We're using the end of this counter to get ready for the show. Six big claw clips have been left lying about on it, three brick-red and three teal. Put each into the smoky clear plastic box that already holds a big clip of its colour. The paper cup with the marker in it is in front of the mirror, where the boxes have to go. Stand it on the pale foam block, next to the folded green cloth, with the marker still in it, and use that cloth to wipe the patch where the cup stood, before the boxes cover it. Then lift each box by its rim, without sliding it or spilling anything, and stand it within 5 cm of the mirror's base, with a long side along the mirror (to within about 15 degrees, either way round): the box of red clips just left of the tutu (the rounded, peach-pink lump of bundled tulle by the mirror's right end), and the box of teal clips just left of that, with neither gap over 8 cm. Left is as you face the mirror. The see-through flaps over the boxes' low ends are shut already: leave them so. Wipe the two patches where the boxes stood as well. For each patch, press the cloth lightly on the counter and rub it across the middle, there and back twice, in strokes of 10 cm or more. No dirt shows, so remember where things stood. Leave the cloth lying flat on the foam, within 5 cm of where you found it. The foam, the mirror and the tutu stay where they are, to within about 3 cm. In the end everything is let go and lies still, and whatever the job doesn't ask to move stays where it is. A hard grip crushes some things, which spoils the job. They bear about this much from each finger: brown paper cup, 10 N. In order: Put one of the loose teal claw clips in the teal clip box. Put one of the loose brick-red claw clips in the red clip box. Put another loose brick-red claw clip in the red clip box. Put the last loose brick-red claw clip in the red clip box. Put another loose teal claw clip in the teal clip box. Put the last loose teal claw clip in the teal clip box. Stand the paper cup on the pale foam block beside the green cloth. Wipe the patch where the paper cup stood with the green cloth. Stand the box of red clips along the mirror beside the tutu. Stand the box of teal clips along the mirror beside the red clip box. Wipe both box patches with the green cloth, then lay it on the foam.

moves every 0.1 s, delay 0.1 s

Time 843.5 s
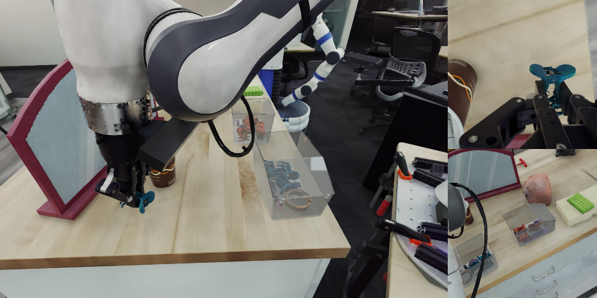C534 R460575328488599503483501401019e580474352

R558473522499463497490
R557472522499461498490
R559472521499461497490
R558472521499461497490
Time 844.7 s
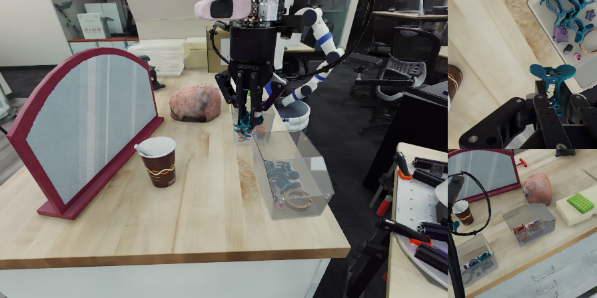C534 R513551350499600498591500459019e625441341

R536495514500477500490
R527499510501481500490e519498478
R535501514501477500490e525499477
R522500508501481500490
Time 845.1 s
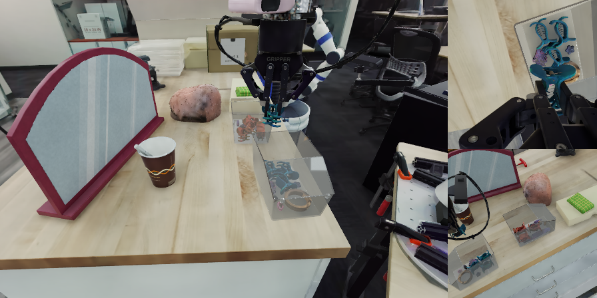C534 R525550355500600499599500485019e632440329

R525517513501485500490
R521533510501481501490
R515552513500489501490
R502555510
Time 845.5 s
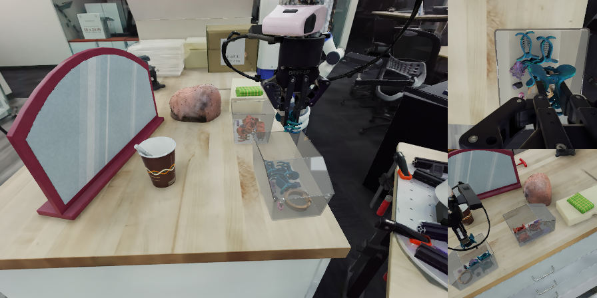C534 R535560360501600501599499510019e635440328

R493546505
R495537508
R498522504
R498515499
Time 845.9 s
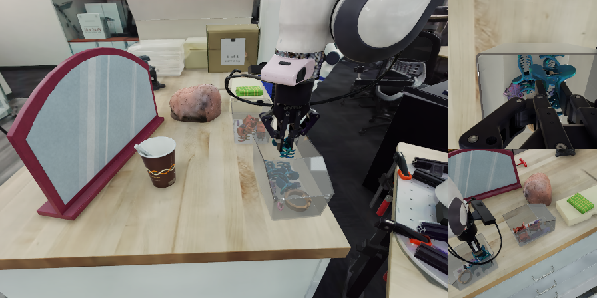C534 R535578363500600500599500511019e626440341

R498506499
R498502500
hold
hold
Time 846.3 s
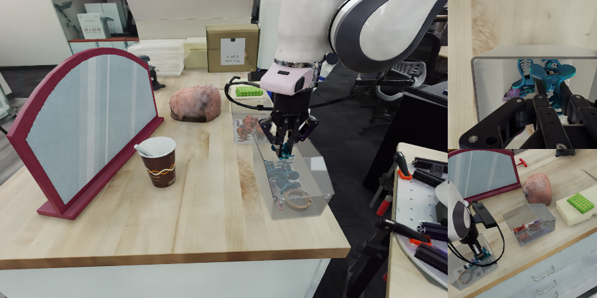C534 R535580363500600500599500511019e624441344

hold
hold
hold
hold
hold
